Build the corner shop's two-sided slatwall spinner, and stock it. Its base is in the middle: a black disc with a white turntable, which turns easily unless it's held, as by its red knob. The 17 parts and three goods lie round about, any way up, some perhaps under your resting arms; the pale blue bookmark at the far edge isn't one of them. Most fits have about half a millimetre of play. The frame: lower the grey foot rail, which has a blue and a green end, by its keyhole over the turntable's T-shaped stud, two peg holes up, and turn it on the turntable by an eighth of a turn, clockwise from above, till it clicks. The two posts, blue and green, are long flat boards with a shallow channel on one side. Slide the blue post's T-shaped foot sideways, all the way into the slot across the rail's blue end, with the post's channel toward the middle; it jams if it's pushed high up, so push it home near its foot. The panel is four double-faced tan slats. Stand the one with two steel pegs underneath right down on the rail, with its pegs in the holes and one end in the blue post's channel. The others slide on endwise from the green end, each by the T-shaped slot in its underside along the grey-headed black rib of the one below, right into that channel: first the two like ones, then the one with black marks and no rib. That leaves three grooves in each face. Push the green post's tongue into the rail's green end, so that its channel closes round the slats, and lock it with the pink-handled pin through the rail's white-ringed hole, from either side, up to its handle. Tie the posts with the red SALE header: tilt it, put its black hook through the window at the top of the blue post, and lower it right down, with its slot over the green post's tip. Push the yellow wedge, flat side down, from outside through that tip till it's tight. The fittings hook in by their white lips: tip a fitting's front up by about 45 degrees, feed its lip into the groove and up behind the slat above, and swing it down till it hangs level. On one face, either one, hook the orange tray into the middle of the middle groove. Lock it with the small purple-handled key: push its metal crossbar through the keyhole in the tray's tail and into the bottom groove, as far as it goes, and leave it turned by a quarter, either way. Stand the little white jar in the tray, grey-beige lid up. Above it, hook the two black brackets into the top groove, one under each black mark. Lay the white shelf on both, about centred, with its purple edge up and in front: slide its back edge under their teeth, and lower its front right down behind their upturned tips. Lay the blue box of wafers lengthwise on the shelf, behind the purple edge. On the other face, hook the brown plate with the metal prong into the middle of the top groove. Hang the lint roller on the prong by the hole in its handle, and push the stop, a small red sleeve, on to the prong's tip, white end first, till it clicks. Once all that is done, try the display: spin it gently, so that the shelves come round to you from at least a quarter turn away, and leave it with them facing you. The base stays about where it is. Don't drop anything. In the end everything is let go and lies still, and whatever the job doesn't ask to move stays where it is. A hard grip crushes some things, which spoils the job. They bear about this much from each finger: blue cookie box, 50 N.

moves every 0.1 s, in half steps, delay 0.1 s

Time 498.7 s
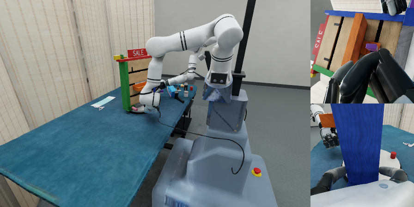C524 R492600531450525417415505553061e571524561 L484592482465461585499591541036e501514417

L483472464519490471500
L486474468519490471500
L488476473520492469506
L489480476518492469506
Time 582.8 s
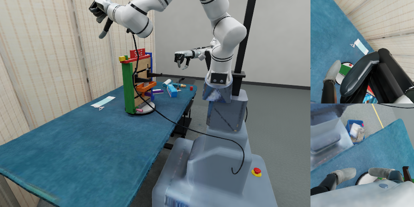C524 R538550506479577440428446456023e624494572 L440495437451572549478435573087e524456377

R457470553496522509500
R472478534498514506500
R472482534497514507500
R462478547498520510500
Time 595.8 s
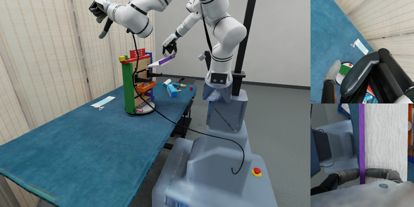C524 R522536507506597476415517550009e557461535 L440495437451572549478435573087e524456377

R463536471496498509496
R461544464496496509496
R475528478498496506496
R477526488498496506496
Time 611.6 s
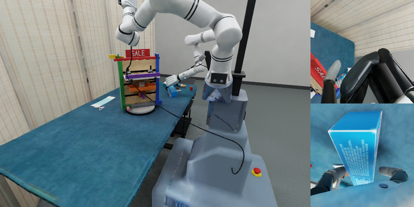C524 R533611579512585551401516495063e568513564 L460476495475541588521414546087e505471397

R501502503500502500460
R502500501500500500460
R499500502500500500460
R499500502500500500460
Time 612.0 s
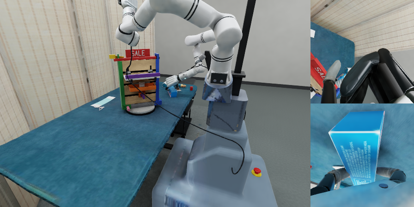C524 R533611579512585551401516496046e568513564 L460476495475541588521414546087e505471397

R499500502500500500460
R499500502
hold
R502500501
R502500501
R500476500
R500454500
R497440503
R498442504
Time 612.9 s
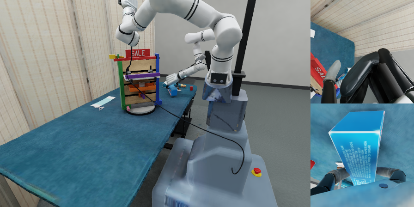C524 R533606579512586550402517495046e568509564 L460476495475541588521414546087e505471397

R497464503
R496486500
R498496499
R497496501
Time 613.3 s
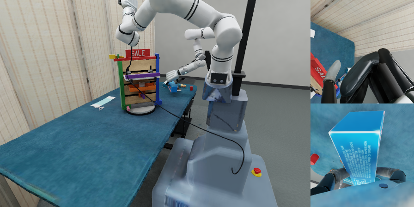C524 R533600579512586550402517496046e567503565 L460476495475541588521414546087e505471397

R497496501
R497496501
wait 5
R484464487488502512490
R469426476475504522490
R456404475473504528490
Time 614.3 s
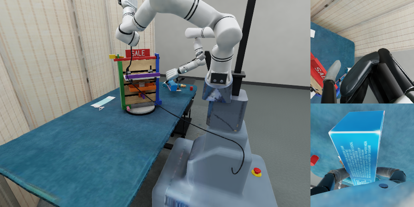C524 R531595577508589545401511496046e569499566 L460476495475541588521414546087e505471397

R456402475474502526490
R455400474476500526490
R451398477478498525490
R449400476481496524490
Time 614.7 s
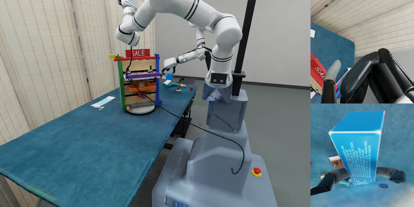C524 R522575572490596526400491497046e575482567 L460476495475541588521414546087e505471397

R449398476484494526490
R451400477485492524490
R451400477486490522490
R450400474491488522490
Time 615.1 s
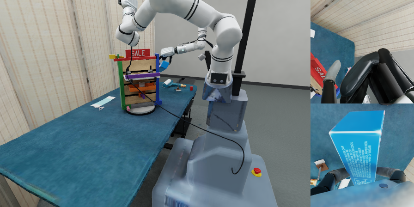C524 R512554567472595513404472496046e582468564 L460476495475541588521414546087e505471397

R449400472491486522490
R448400469492484523490
R448400469495482522490
R449404461496480520490
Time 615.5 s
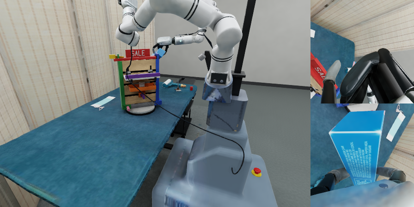C524 R501533561456590502411457489046e588458560 L460476495475541588521414546087e505471397

R450406459500480520490
R450410448501476518490
R450412444501474518490
R453416436505472518490
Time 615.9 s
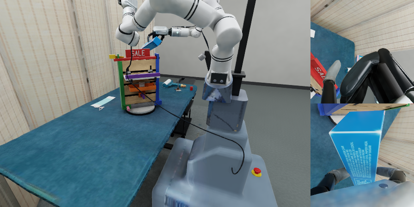C524 R491514551445583492420445476046e591453556 L460476495475541588521414546087e505471397

R454420430507470518490
R459430419509466515490
R461442414510464513490
R471460420512468512490
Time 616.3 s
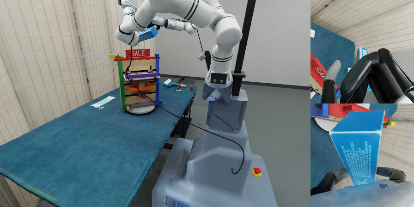C524 R482499536438577483435438457046e590452555 L460476495475541588521414546087e505471397

R478474430511472509490
R483480438510476507490
R486486437513476506490
R488496432514474504490
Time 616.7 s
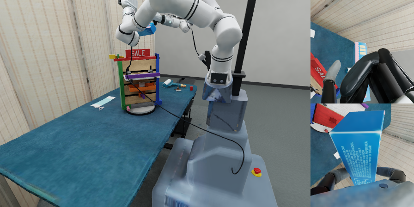C524 R478493522438575477449439440046e585453554 L460476495475541588521414546087e505471397

R490500441512478503490
R492504442514478504490
R495510435515476504490e474514500
R498510445514480504490e478512499
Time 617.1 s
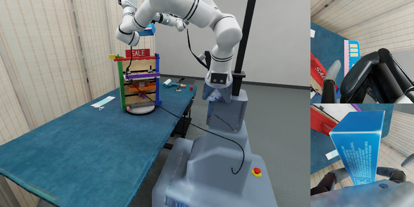C524 R477494509440576474462445426046e579455553 L460476495475541588521414546087e505471397

R500518450514480502490
R500528444519476502490
R503524453514480502490
R503528458516482503490
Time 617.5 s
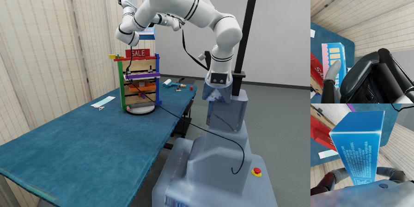C524 R477498498443578474476454415045e574457551 L460476495475541588521414546087e505471397

R505540452522478501490
R507532459515482500490
R505534467517484501490
R507550464523480501490
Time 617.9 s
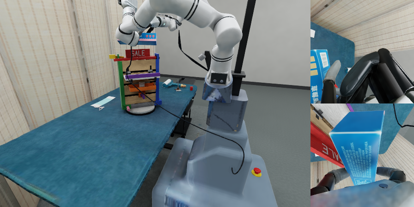C524 R478504489445580477488465407045e569458548 L460476495475541588521414546087e505471397

R507540468517484501490
R508542477520486500490
R508556475526482500490
R507546479518486499490
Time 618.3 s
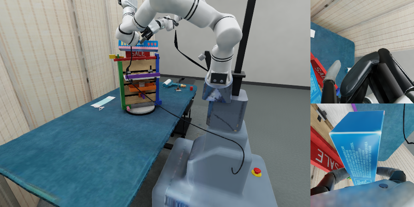C524 R480514484447583483500480402045e564460545 L460476495475541588521414546087e505471397

R506546485520486500490
R507558488527484503490
R507548488520488500490
R503548497520488500490
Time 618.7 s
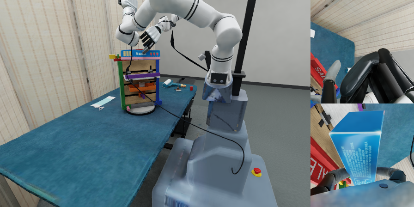C524 R482524480448585491511496401045e559461540 L460476495475541588521414546087e505471397

R501554503525486502490
R504548500522490501490
R500534504514494502490
R497532512513494501490
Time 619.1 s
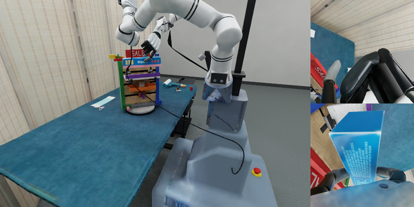C524 R483534481448585499519511403045e556462536 L460476495475541588521414546087e505471397

R496534514511496500490
R497522507506496501490
R496514509
R494510513
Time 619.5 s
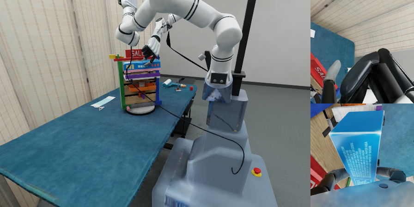C524 R483539483447585503523518404045e554464535 L460476495475541588521414546087e505471397

R494510515
R494510513
R494510513
R494510513
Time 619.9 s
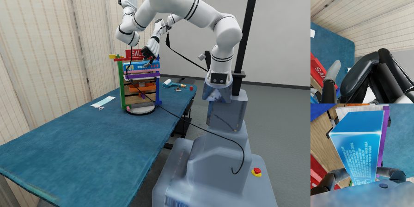C524 R482540485447585503523518404045e553466536 L460476495475541588521414546087e505471397

R496508509
R498504504
hold
hold
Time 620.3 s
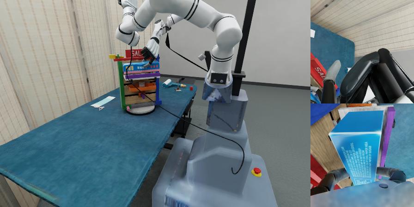C524 R481541487447585503523518404045e553467536 L460476495475541588521414546087e505471397

hold
R499508502
R499514502
R498510499
R498510499
R498512499499502502490
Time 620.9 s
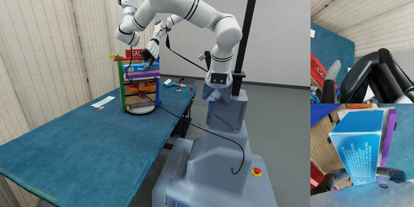C524 R481543487447585503523518404045e552468537 L460476495475541588521414546087e505471397

R498508499
hold
hold
hold
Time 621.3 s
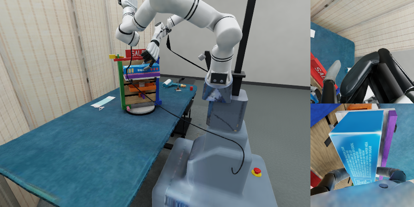C524 R481545487447585504522518404045e552468537 L460476495475541588521414546087e505471397

hold
R498504499
R500512500
R500512500
R503512499
R500514500
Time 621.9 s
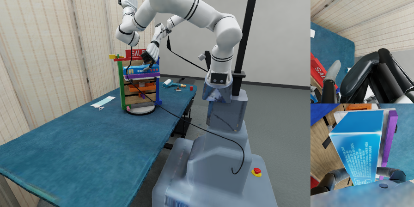C524 R481546487447584504522518404045e552469537 L460476495475541588521414546087e505471397

R501512498
R501506498
hold
hold
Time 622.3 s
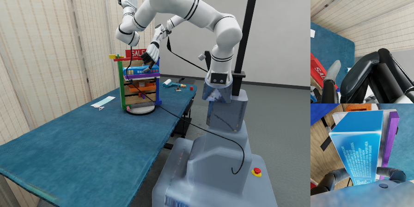C524 R481547487447584503522518404045e552470537 L460476495475541588521414546087e505471397

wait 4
R500502500500500500524
R500500500500500500524
R499500502500500500519
R500498500500500500506
hold
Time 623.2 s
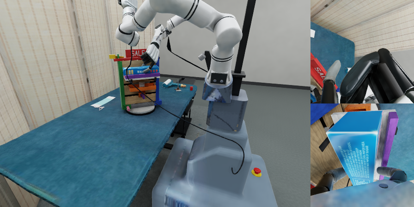C524 R481548487447584503522518404056e552470537 L460476495475541588521414546087e505471397

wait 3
R513474499
R529450497
R533440499496502500500
R532444501494504499500
